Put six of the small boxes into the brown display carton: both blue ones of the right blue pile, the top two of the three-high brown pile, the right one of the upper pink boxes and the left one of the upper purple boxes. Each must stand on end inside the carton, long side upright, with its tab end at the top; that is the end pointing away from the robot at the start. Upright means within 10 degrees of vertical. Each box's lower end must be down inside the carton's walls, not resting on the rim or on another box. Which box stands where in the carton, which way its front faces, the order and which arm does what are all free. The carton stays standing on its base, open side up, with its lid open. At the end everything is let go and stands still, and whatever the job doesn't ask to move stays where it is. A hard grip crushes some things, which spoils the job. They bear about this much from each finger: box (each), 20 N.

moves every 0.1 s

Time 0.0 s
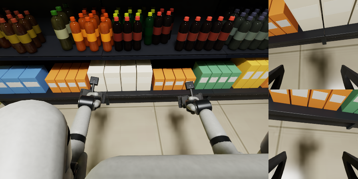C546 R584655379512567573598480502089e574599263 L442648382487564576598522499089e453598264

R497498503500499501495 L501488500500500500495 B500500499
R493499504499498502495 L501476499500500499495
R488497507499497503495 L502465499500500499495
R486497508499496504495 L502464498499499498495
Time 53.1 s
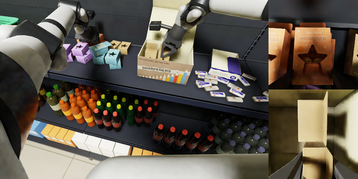C547 R535581379466593511528499596039e586513296 L451584417513578562598500480046e456532306

R498501499499500501510 L497497501501500501495
R498501498 L499496502501500501495
R498500498 L498496501501500501495
R498499499 L500498501500500500495
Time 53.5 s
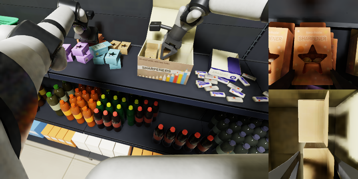C547 R535581379466593511528499596044e586513296 L450584418512577562598500481044e456531306

L500498501500500500495
R500490499 L499489500500500500507e499496500
R500479499 L501477500e499491499
R500464499 L505461498502501500500
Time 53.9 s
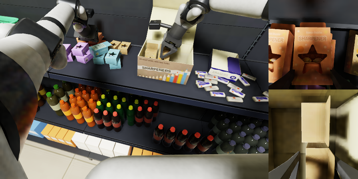C547 R534578378466593509527500596044e586512295 L451581417513578562598499480044e454530305

R500452501e499483494 L507451496503502500500
R502452501499502502500e499485495 L511456490506505500500
R504459500497504503500 L517469484509507499500
R503464498496504504500 L517483479508508499500
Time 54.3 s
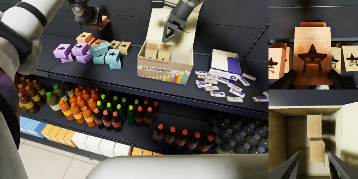C547 R535561378462592508530504595044e585506294 L461562413521569569595500470044e443529299

R503469499495505506507 L513498477506507499500
R499473497493505509507 L516496478508507499500e470522481
R499478497493506509500 L521491480509508499500e476519483
R499483496493506509500 L522493480509508498500
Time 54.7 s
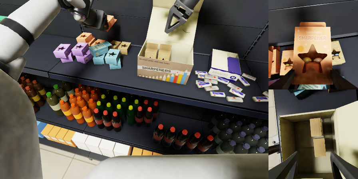C547 R535552378453588504537515592050e584504293 L470559405531561573591502459044e432536292

R499485496492506509500 L522493479509508498500
R499486497493505509500 L519495481508508499500
R499488497493505509500 L520495481509508499500
R498488496492506510500 L523494480510509499500
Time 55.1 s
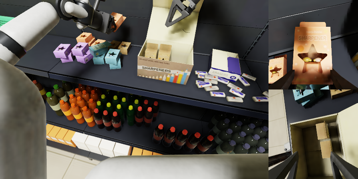C547 R535547377442582500541528587050e583504294 L480556397542550576585507448044e426539285

R500490497492506509500 L523495480508508498500
R500492497492506509500 L522496481508508498500
R498491497492506510500 L524495480510509499500
R498491497493505509500 L523495481509508499500e494512491
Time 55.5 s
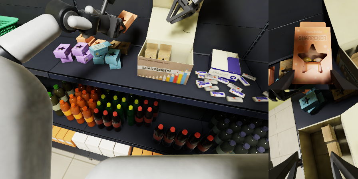C547 R535544376433574498544542580050e583504294 L491553388552539576579512439044e422542281

R499492497493505509500 L524496481508509499500e495513492
R499491496492506510500 L526495480509510498500
R500491497492505509500 L525493480509509498500
R501491497492505509500 L524494480509509498500
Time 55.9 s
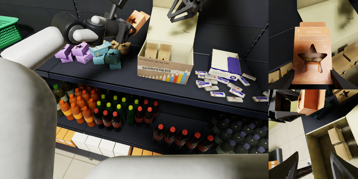C547 R535541376424565496544555571050e584505295 L502551380563528573571518432044e421546278

R500491498493506509500 L523494482509508499500
R498492497494505508500 L521496483508508499500
R501495499496504505500 L515497488506506499500
R504496501497504504500 L512498491504504500500
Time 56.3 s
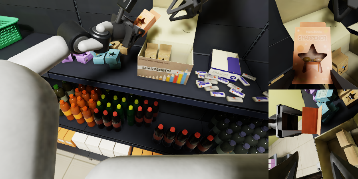C547 R533538374418556495541564565050e584506295 L509549374570520569564524428044e420549276

R504496501497504503500 L511498492504504500500
R503497500497503503500 L511496492504504499500
R502496500498502502500 L508497494503503499500e499494500
R503497500498502502500 L507498495502503500500e499492500
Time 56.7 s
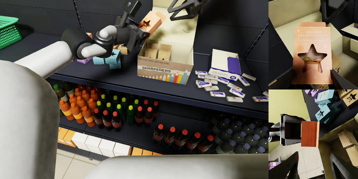C547 R534538374415553496540568561050e584506295 L514551370574517565561525425044e420550276

R502496500498502502500 L505495497503502501500
R501496500498502502500 L503491499504501500500
R502496500499502502500 L505493497504502500500
R502497500 L505495497503502500500
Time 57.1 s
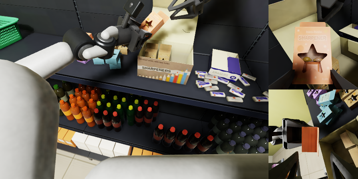C547 R534537374414551497539570559050e585507295 L515549370575515565560528425044e420549276

R503499500 L503496498e500493500
R502499500 L501497500e499492500
L499496502
L497495504
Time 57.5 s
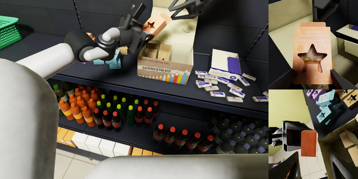C547 R534537374414551497539570559050e585507295 L517550368576515563558528423044e420548276

L498496502
L499497502
L499497501
L500498501
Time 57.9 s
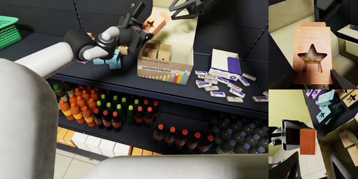C547 R535537374414551497540570559050e585507295 L516549369576515564558529424044e420547276

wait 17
R490501499500501500500
R480503497501502499500
R473509496
R472513497
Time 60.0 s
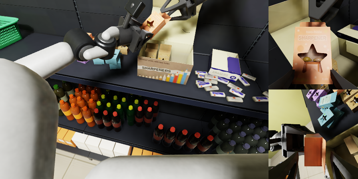C547 R527538373414551500541569559050e586508295 L516549369576515564558529424044e420547276

R479513499500499499495 Le499491500
R484510499500499499495 Le499489500
R490504500500499500495 L499498500
R495501501501500500495 L498498501
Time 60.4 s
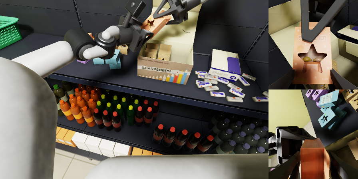C547 R522541373414552499541569559044e586510296 L517549369576514563558529424044e420545276

R498500501501500500495
R499501501500500500495
R500501501500500500495
R499500500500499500495 L500498500
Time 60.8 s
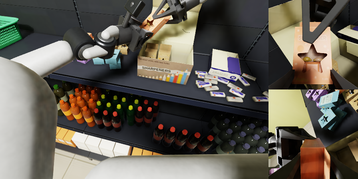C547 R521542373414552499542569559035e585510297 L516548369576514564558529424044e420545276

R500500500500500500495
R500500500500500500495
R500499500500500500495 L501498500
R500499500500500500495 L501498500
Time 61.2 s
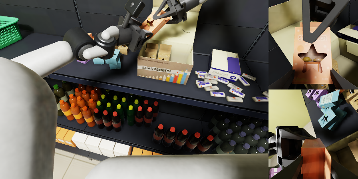C547 R521542373414552499541569559029e585510297 L516549369576515564558529424044e420545276

R500499500500500500495 L501498499
R500499500500500500495 L500498500
R500499500500500500495 L500498500
R500499500500500500508 L501498499500500500520
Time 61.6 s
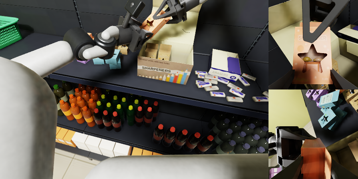C547 R521542373414552499541569559028e585510297 L516549369576514564558529424047e420545276

L501498499500500500520
L500499500500500500513
hold
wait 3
R505494502 L493496495
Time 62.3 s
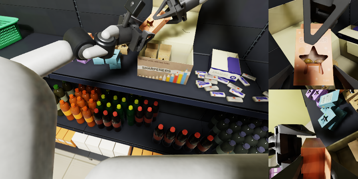C547 R521542373415552499541569559028e585510297 L516548369576514564559529424063e419544275

R510489504 L487492489
R515487505501499499500 L474493490498497500500
R515485504503497497500e491484497 L465498495496494500500e486465475
R509488501502497497500e491486497 L471502499497494501500e491470481
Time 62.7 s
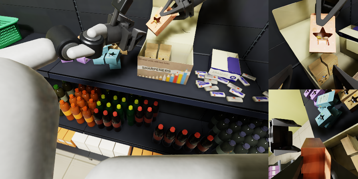C547 R528539375416554499543567561028e583507296 L506547366573516566562526426063e415536268

R507493500504497496500 L471501503496493502500
R507498499505495495500 L468499507495492500500
R510500499505495493500 L462501508495490501500
R512499500505496493500 L462502509495490501500
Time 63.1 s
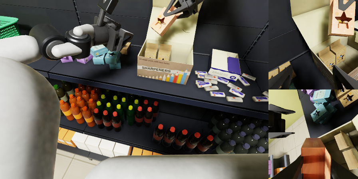C547 R531540375421561498544560567028e583505295 L495548367566522572569520431063e413528263

R510499499505495493500 L461502510495490501500
R508500498505495493500 L462501511495490501500
R508501498505495493500 L463502510495490501500
R510501498505495493500 L462503511495489500500
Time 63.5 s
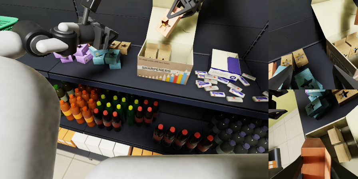C547 R534541375427569498545550574028e583504294 L481550371556527578578514439063e413522259

R510502499505495493500 L462504511494489501500
R509502499505495493500 L462504510494490501500e502486494
R509502498505495493500 L463502510494490501500
R508501497505495493500 L464501510495490500500
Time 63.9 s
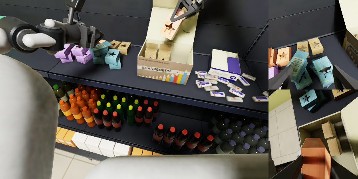C547 R538544375434575498544540580028e585503292 L466553374545535582586509449063e413518257

R509501498506495493500 L465502510494491500500
R510502499506495492500 L462503511494490501500
R511503500505495492500 L464503511494490501500
R511503500506496492500 L466503510494490500500
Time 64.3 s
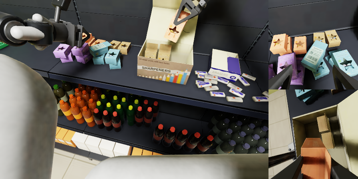C547 R541546374442582499541530586028e586502290 L451556378533543584592506461063e413518257

R509502499506495492500 L466504510494490500500
R510502500506496492500 L467504510495491500500
R511502500506496493500 L467504511495491500500
R511503500506496492500 L466505511494490500500
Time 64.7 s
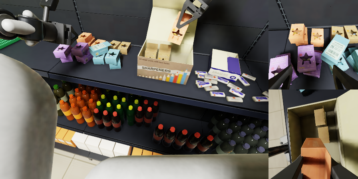C547 R544548374450587501537520591028e588501288 L437559382522550584596503473063e413519259

R511503501506496492500 L467505510494490500500
R510502501506496492500 L469506510494491500500
R509501501506496493500 L471507509495492499500
R509501501505497494500 L475507508496493500500
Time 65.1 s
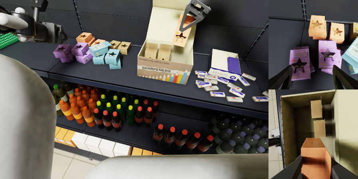C547 R547550374458591505533511594028e590500286 L424563385512557582599500486063e414522263

R508500501505498495500 L481506507497494500500
R507499501504498495500 L489507505498496500500
R506499501503498496500 L495508503
R504498501503498497500 L496510501
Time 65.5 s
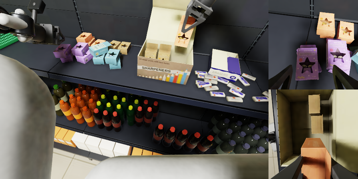C547 R549551374462592507530505595028e591500285 L420565387508558581599500490063e414524265

R504499500502499497500 L496509501499499501500
R504499501502499497500 L496511501
R504498501503499497500 L498509501
R503498501503499498500 L496510500
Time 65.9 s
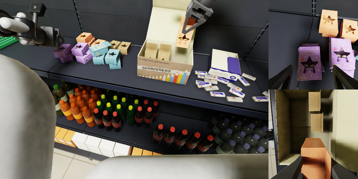C547 R550552373465593508529503596028e591499285 L419567387507559581600501491063e414525265

R504498501502500498500 L496509500499499500500
R504498502 L498507500
R503498501 L500504500
R502498501 L499502500
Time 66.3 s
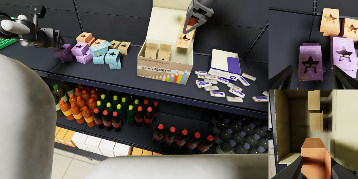C547 R550552373465593508529502596028e591499284 L418569387507559581600500491063e414526266

R502497501 L499502500
R502497501 L499502500
R502497501
R501498501
hold
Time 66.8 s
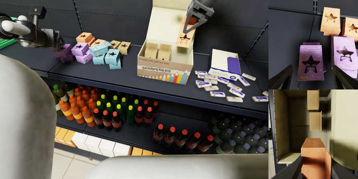C547 R551551374466594509529501596028e592499284 L418569387507559581600500491063e414527266

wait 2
R502509500 L500505500
R504519500501500500500 L499511499
R503530499 L499515500500499500500
R502538498 L499517501
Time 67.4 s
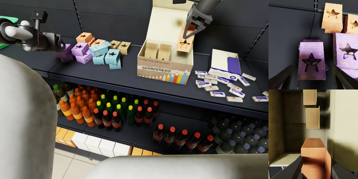C547 R552559374468594512529498596028e593502284 L418574387506559580600501492063e414528266

R499532498 L499513502
R497531498 L499511503
R496533499 L500511505
R495524499 L502508504
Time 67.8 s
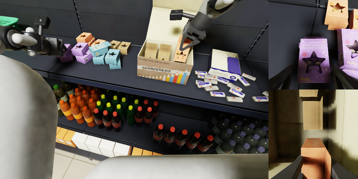C547 R552571375468594512529498596028e595506286 L417579389505559580600501493063e415531268

R495524498 L502507504
R494522500 L501506505
R493519500 L501506504501500499495
R495516498e504511504 L502504502500500499495
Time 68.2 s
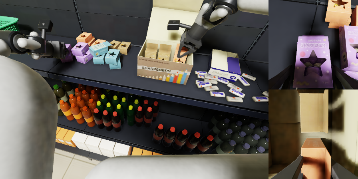C547 R552579375467594511529499596028e595510288 L417582390505559580600501493060e415534269

R497509498e504508502 L501501502500500500495
R498503499 L501500502500500500495
R502501500500501501517 L501498501501500500495
R501500500500501501517 L500498500500500500495
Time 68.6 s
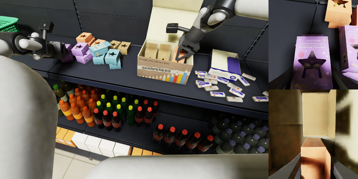C547 R551581374466594511529499596038e596512289 L418583390505559580600501493052e415534270

R500500500500500501511 L500498500500500500495
L501498500500500500495
L500497500500500500495
L500497500500501500495
